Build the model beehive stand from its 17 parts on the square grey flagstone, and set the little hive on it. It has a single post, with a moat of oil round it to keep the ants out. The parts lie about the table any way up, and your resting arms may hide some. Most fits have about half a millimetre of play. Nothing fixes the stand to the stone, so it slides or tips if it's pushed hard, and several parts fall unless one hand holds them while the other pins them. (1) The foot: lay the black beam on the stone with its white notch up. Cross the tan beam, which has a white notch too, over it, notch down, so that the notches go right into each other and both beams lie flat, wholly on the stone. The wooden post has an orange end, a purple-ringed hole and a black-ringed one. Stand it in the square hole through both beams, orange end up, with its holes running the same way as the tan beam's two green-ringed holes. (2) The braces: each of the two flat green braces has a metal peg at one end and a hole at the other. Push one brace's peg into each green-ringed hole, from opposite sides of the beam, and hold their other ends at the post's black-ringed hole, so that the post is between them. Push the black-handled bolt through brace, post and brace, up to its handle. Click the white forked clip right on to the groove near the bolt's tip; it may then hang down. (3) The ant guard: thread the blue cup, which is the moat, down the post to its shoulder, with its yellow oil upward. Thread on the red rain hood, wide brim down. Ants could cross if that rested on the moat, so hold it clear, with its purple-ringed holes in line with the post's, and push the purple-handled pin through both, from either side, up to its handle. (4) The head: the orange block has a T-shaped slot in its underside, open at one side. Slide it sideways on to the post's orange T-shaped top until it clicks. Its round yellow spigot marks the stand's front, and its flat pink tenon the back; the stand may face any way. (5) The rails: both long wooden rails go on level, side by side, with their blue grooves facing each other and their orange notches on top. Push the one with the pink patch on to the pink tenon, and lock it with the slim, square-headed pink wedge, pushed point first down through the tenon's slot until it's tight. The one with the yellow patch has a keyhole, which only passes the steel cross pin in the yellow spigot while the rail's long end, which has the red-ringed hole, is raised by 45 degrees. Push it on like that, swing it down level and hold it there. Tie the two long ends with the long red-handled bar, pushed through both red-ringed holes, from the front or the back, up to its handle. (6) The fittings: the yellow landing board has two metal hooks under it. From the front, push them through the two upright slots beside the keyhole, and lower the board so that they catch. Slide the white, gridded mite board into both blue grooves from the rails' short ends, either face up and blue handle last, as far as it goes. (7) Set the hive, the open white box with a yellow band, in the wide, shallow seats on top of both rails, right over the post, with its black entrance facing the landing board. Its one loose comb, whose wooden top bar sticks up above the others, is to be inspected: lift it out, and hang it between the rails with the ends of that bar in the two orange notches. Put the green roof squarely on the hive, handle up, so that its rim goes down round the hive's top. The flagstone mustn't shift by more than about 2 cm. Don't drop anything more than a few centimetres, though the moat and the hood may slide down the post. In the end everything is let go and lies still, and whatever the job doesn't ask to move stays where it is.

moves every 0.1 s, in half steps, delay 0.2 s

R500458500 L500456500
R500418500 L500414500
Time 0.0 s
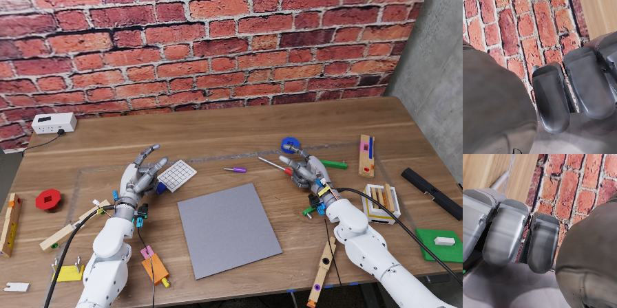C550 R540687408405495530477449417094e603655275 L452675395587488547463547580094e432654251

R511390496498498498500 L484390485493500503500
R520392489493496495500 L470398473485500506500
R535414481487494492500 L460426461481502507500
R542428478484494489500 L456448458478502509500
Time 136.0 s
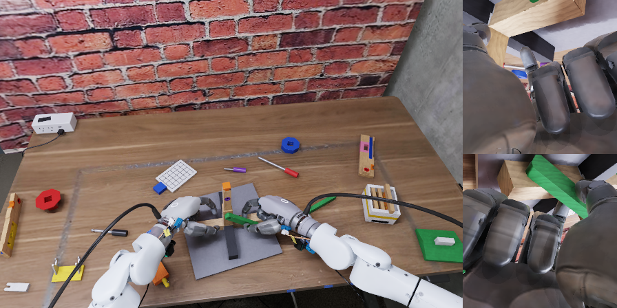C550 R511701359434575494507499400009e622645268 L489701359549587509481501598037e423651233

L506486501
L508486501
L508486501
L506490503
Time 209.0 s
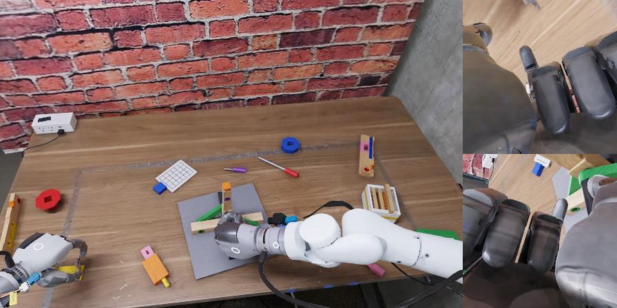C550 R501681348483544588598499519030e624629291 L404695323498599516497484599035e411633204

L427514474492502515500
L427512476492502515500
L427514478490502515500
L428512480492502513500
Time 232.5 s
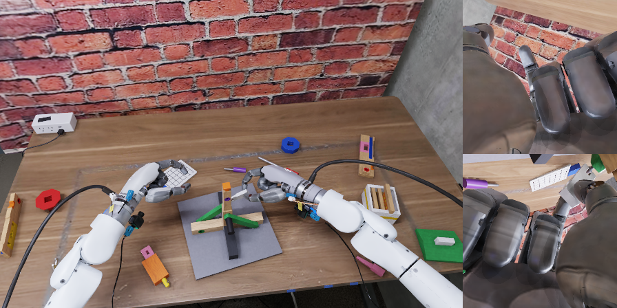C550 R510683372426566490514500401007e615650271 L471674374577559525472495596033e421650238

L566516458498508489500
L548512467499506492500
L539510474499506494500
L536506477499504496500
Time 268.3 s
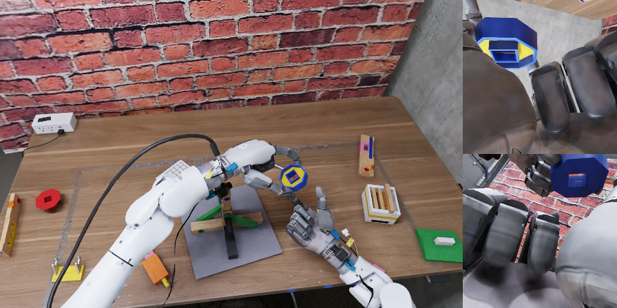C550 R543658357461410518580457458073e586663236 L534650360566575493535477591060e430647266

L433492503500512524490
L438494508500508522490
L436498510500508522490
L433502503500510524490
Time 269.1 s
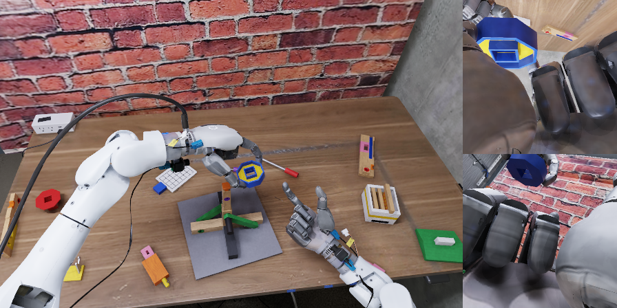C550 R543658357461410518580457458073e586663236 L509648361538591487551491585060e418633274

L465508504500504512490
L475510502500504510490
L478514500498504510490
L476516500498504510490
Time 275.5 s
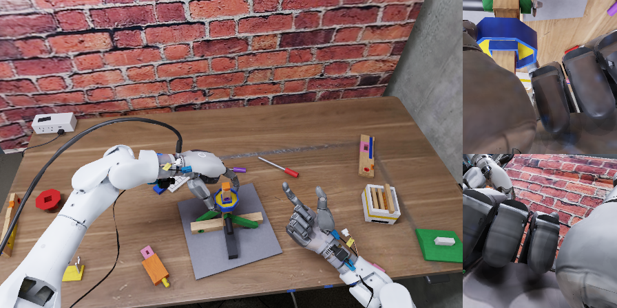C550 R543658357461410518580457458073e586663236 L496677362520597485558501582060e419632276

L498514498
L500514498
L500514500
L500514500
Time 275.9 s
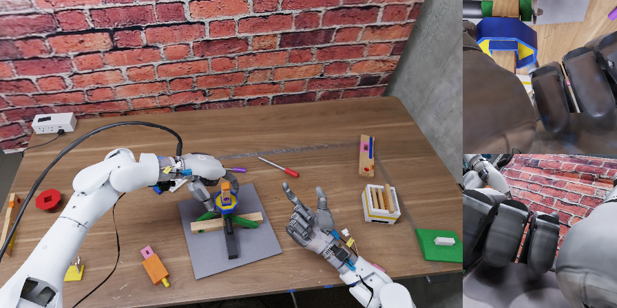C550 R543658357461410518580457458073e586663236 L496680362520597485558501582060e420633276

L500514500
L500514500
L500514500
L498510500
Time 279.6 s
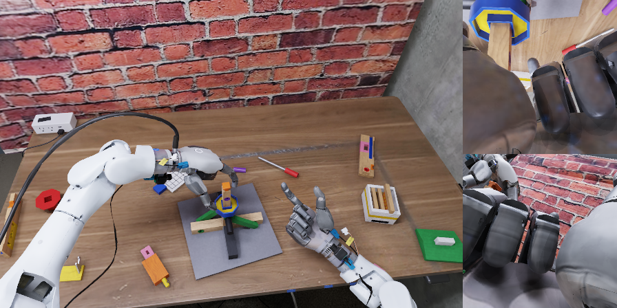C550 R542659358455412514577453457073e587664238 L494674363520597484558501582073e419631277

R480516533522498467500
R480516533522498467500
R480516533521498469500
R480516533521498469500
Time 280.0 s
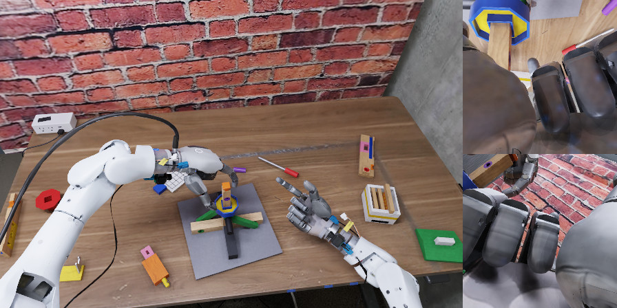C550 R538663364434425501564443449073e592663247 L494674363520597485558501582073e419631277

R478516533522498467460
R478518533522498467460
R480518533522498467482
R480520533522498467500
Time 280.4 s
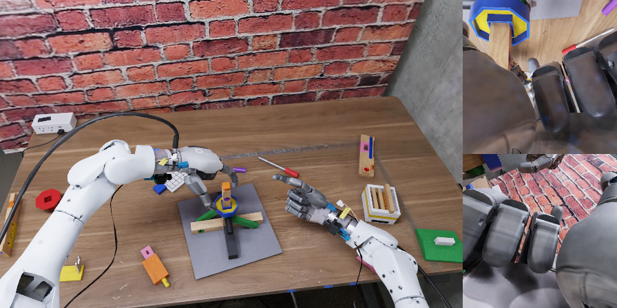C550 R535667371418443490550437440042e595662256 L494674363520597485558501582073e419631277

R480520533522498467500
R478520533522498467500
R478520533522498467500
R478520533522498467500
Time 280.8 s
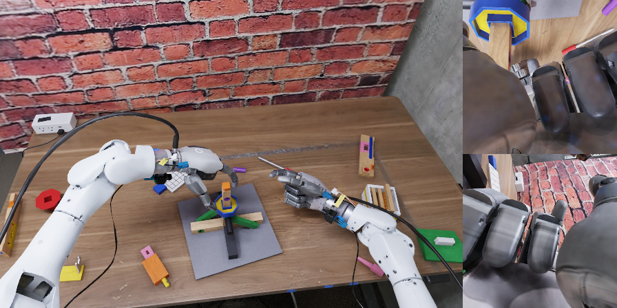C550 R531672377407467482536437431032e597660264 L494674363520597485558501582073e419631277

R478522533522498467500
R476522533522498467500
R477522531522498467500
R477522531522498467500
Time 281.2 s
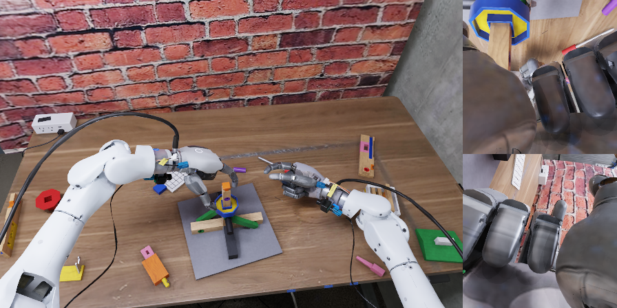C550 R527677384403494478521441422032e599658271 L494674363520597485558501582073e419631277

R479524531522498467500
R477524531522498467500
R477524531522498467500
R475524530522498467500
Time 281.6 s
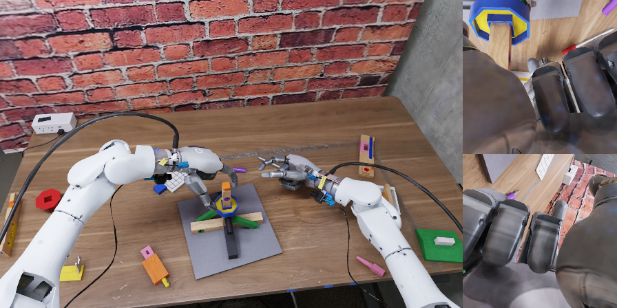C550 R524683390405521479508450414032e599656277 L494674363520597485558501582073e419631277

R477524531521498469500
R475526530521498469500
R477528531522498467500
R475528528522498467500e497484530
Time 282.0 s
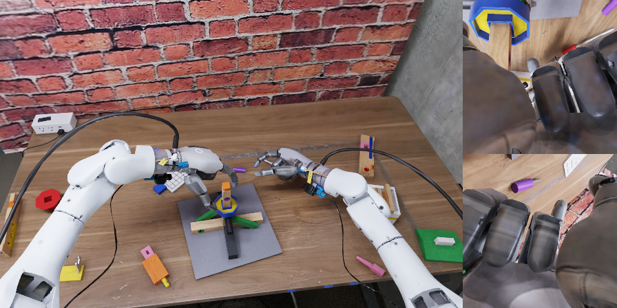C550 R520688397413546483498463407032e599654282 L494674363520597485558501582073e419631277

R475528528522498467500
R475532528520496465500
R475528526517496468500
R478522523516498474500
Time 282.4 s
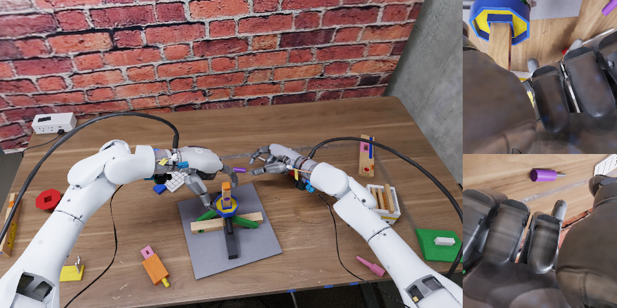C550 R516695403427568492492480402032e598652287 L494674363520597485558501582073e419631277

R479520517513500480500
R485512508506500491500
R489510506505498493500
R492510509506500491500
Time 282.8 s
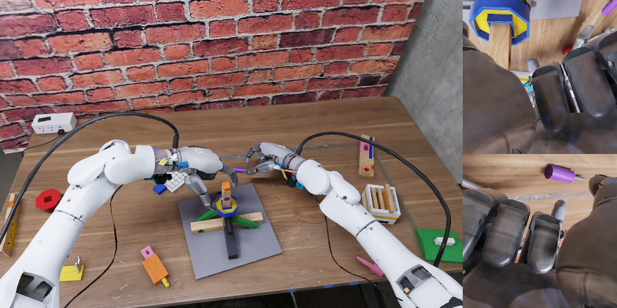C550 R513699407440580499491491401032e595650292 L494674363520597485558501582073e419631277

R489510508506500491500
R489510508506500491500
R491510509506500491500
R491510509506498491500
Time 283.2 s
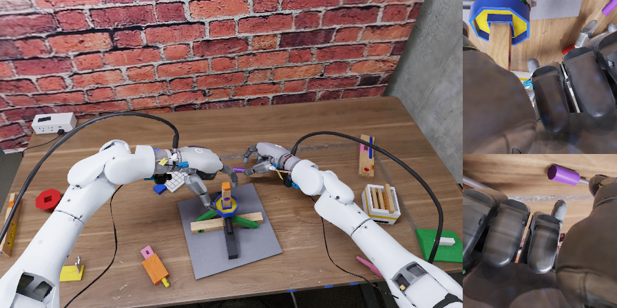C550 R512701409445584502490496401032e593650293 L494674363520597485558501582073e419631277

R491508505505498493500
R493504503
R496500499
hold
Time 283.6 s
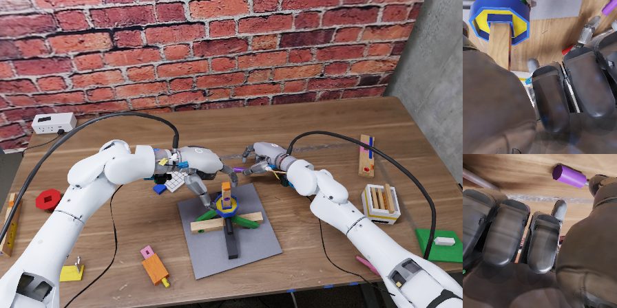C550 R511703410450587505491500400032e592649294 L494674363520597485558501582073e419631277

hold
R494514509
R491524517
R491530517
R494520511
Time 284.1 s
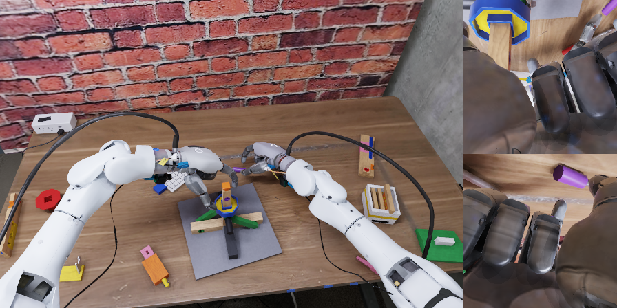C550 R511704412450587505491500400032e591649295 L494674363520597485558501582073e419631277

R493516507
R491514505
R489514502
R492512501
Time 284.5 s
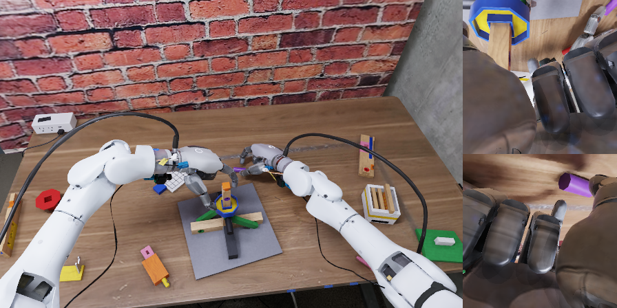C550 R510708414450587505491500400032e587648298 L494674363520597485558501582073e419631277

R492512501500498498492
R490512500500498498492
R490512500
R492508499500500500476
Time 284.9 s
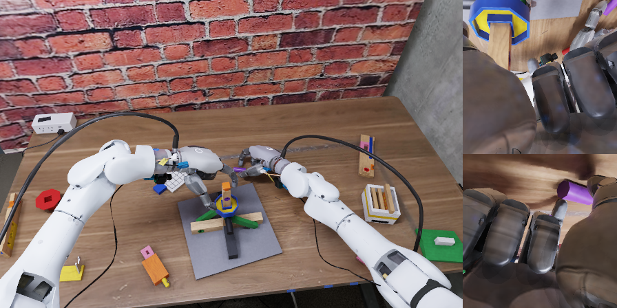C550 R509711414451587505491500400027e585647299 L494674363520597485558501582073e419631277

R496506497500500500476
R500506498500500500489
R500506498500500500489
R500506498498500500489
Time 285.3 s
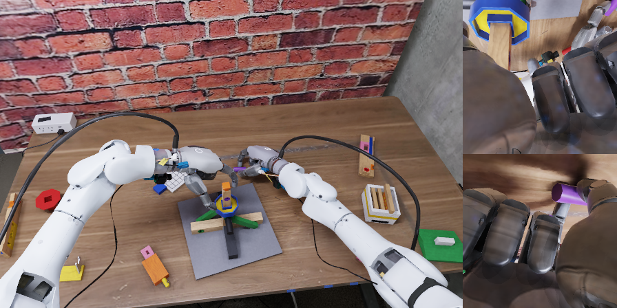C550 R507711414451587505492501400013e584647300 L494674363520597485558501582073e419631277

R500506498
R501506496
R501506496
R501506496
R499506496
R499506496
R501506496
R501506496
R501506496
R499506496
R499506496
R501506496
R501506496
R501506496
R501506496
R501506496
R500504498
R500504498
R500504498
R500504498
R500504498
R500504498
R509466493501500506490
R520428489500500514490
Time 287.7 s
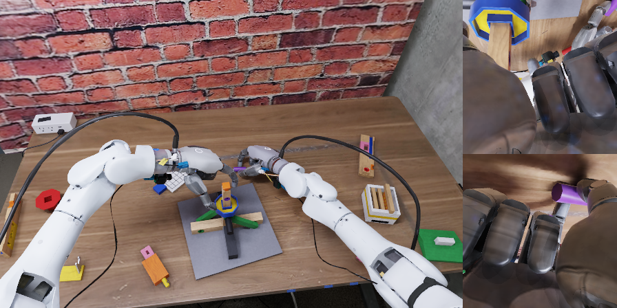C550 R507711415451587505492501400013e585647299 L494674363520597485558501582073e419631277

R540414490502502527490
R550420490504502535490
R561436486502502537490
R563438486500502536490
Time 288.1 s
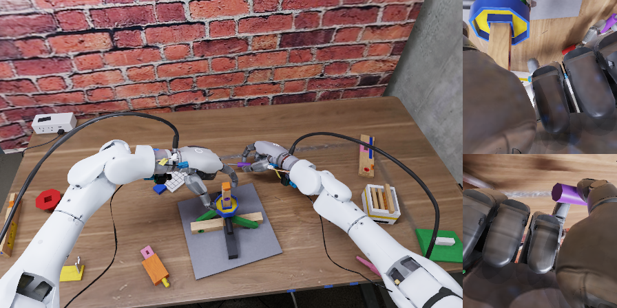C550 R512700411440580503492498400013e592649295 L494674363520597485558501582073e419631277

R564430490498502536490
R566430490496502536490
R568424493494502536490
R570424493492502535490
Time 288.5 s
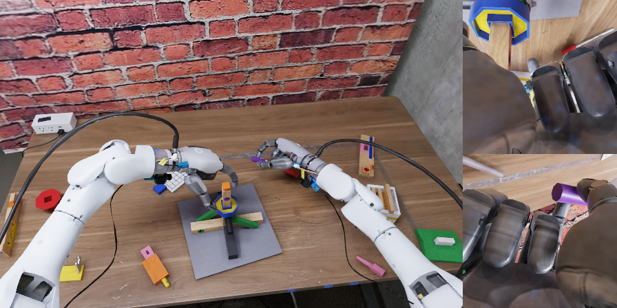C550 R523689408421561502492493401013e600650288 L494674363520597485558501582073e419631277

R574418494489502533490
R576414492483504530490
R578412494480506525490
R576412492476508520490
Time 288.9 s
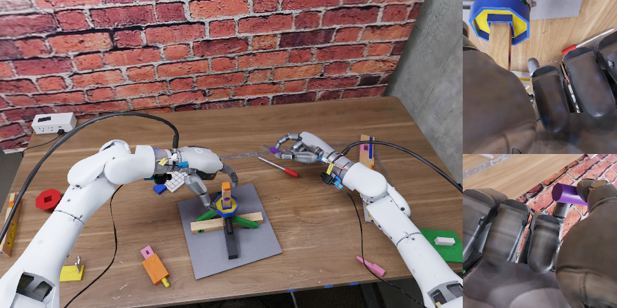C550 R536675405408539497495481402013e606650283 L494674363520597485558501582073e419631277

R570414491473510514490
R564414490472512510490
R558420489471514505490
R555426489471514503490e553460486
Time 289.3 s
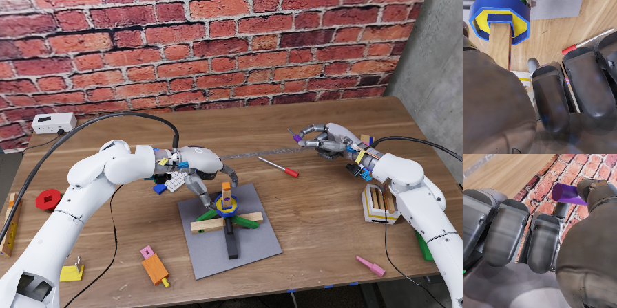C550 R551660403403525496493460409013e615646278 L494674363520597485558501582073e419631277

R550432490472516499490e548458494
R548438490472518496490
R541440486472520496490
R540440488474520496490
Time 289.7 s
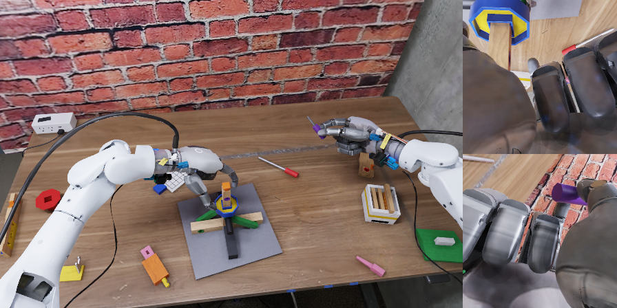C550 R561649400403522501485439422013e624640276 L494674363520597485558501582073e419631277

R536442488477520494490
R536446488477522492490
R521458495488514496490
R507468505e505486509
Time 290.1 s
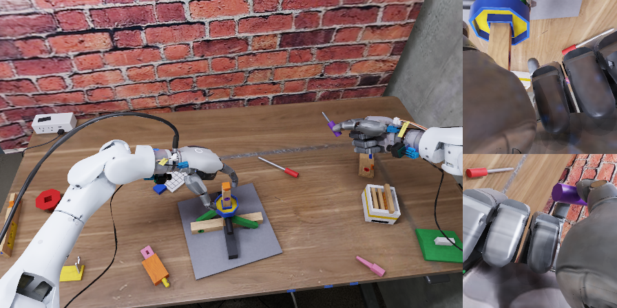C550 R569642396404526509473424441013e627635279 L494674363520597485558501582074e419631277

R501486506e508488499
R505494507
R503498505
R503494505
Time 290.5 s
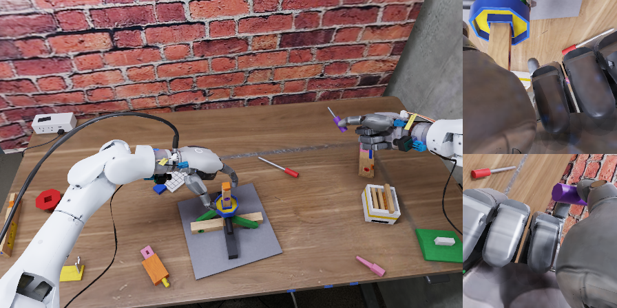C550 R570638395404527512471422444013e627633281 L494674363520597485558501582074e419631277

R503494505
R501494504
R501494504
R501494504
R501492504
R501492504
R502494502
R502494502
R502494502
R502494502
R502494502
R500494502
R500496502
hold
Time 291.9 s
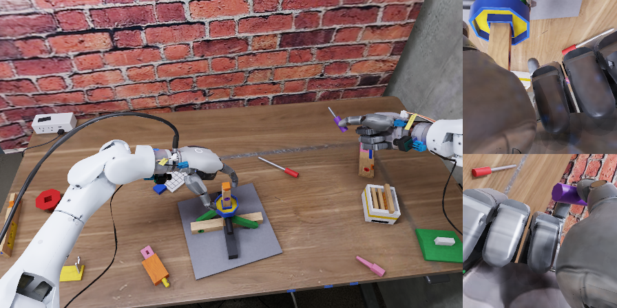C550 R570638396405527512471422444013e627634280 L494674363520597485558501582074e419631277

hold
R481520493509500495490
R464542486516502490490
R448564473516502490490
R463546478509500495490e501520458
R466544470507500495490e507512455
R475552468512504488490
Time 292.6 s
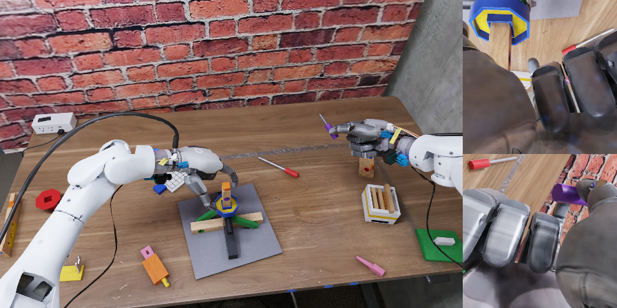C550 R564645394406531517466430437013e625640274 L494674363520597485558501582074e419631277

R461566453512502488490
R469548465507500493490
R472546463505500493490
R474548459508502487490
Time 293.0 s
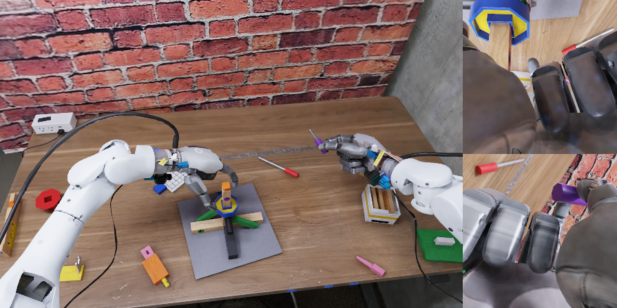C550 R559654388409536522460438433013e625643264 L494674363520597485558501582074e419631277

R464560446508500487490
R472544459505500493490
R474544457504502490490
R475546455506502487490
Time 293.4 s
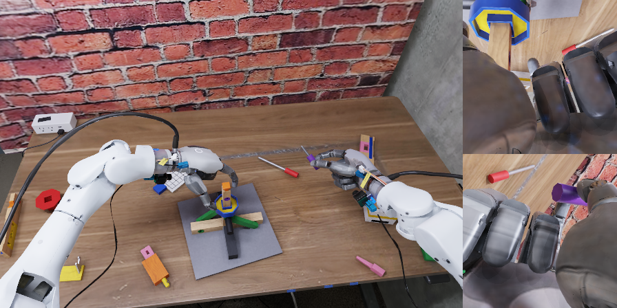C550 R555662382413542526454446430013e625645255 L494674363520597485558501582074e419631277

R465556442504500486490
R473542457502500490490
R473540455502500490490
R475542453505502485490
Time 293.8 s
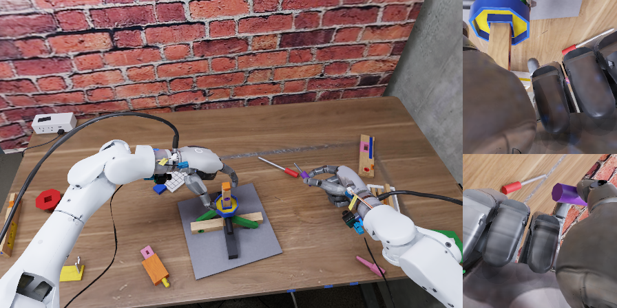C550 R551670374417548529448454428013e624646248 L494674363520597485558501582074e419631277

R467554438503502482490
R473538453500500488490
R471538453500498490490
R475538451503500482490
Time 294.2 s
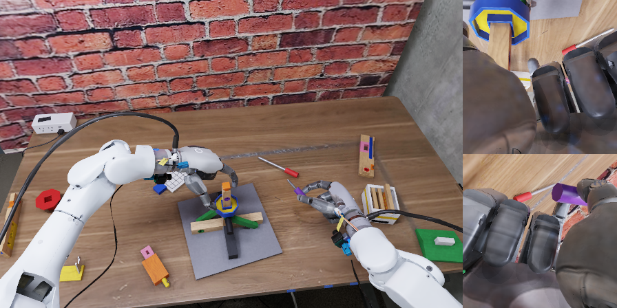C550 R547677366423555533442462428013e624646243 L494674363520597485558501582074e419631277

R466550436501500482490
R471536451500500488490
R471534451498500488490
R472534447501500482490
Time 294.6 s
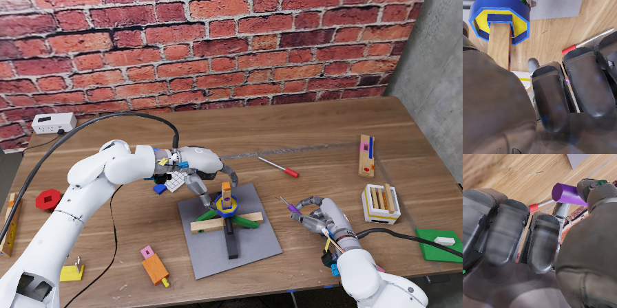C550 R543684357430563535437471428013e623647241 L494674363520597485558501582074e419631277

R460540437501498480490
R469530454498498488490
R467528452498498488490
R470526450501500482490
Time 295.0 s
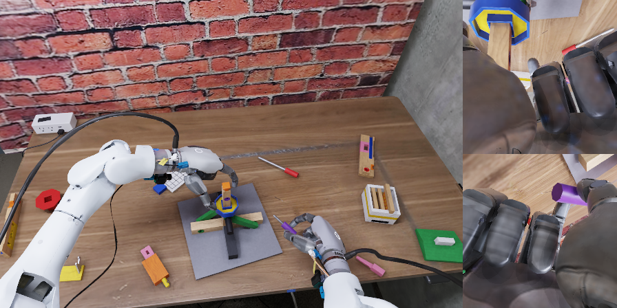C550 R539691347439571536434480428013e620649239 L494674363520597485558501582074e419631277

R458536434499500480490
R467526454498498486490e459522475
R465524452498498486490e456522471
R467528442499500482490
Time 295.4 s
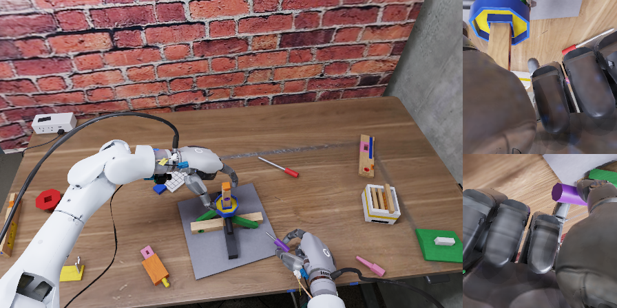C550 R534696339449577537431489428013e614653238 L494674363520597485558501582074e419631277

R460534433497498481490
R467522452498498486490
R475524466498498489490e464510472
R481524477499498492490e467506464
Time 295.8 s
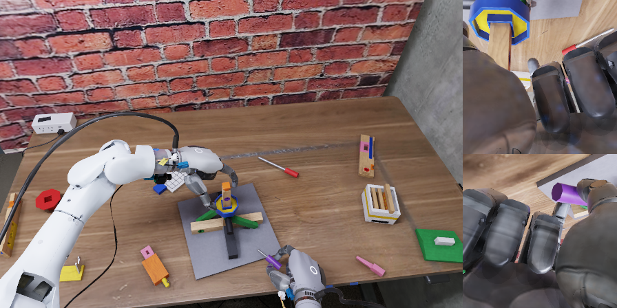C550 R528700329459583537430498428013e606657234 L494674363520597485558501582074e419631277

R484534471497498495490
R488530476497500495490
R492518485
R494514489501500496490
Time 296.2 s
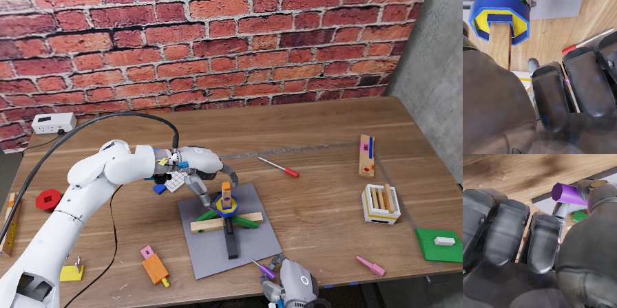C550 R525704324463585537431501427013e600658229 L494674363520597485558501582074e419631277

R496512489e480498470
R494514489499500496490e477498466
R493522483
R496516487
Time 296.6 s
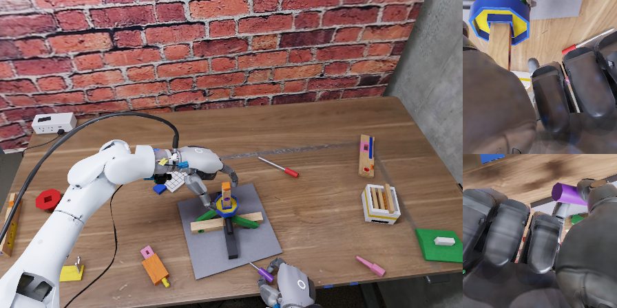C550 R524706323465585538431504428013e598658227 L494674363520597485558501582074e419631277

R499506494
hold
hold
hold
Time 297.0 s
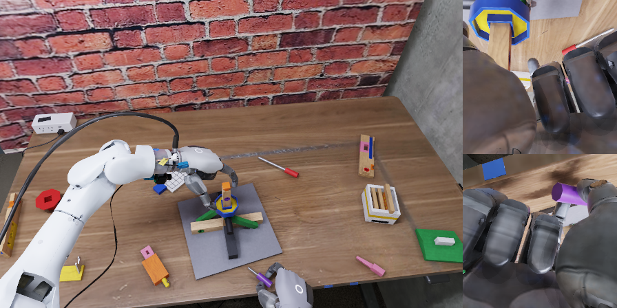C550 R523708321466586537431503428013e596658224 L494674363520597485558501582074e419631277

R498506500
R498512500500498500490
R500512500
R502510500
R502510498e491496482
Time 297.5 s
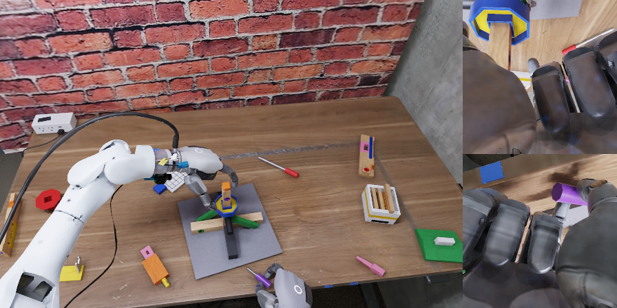C550 R523709321465586537432503427013e595658224 L494674363520597485558501582074e419631277

R500512498498500500490e489496480
R501516496
R502508498
hold
